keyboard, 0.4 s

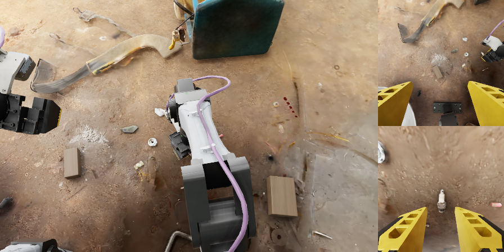R 6 710 282, 0 100 -2, 86 1 51, 45. L -313 440 255, 10 89 44, 98 0 -22, 93. Camera 744, 0 89 45, 100 0 0

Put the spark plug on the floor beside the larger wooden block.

R> f7 s1 x1
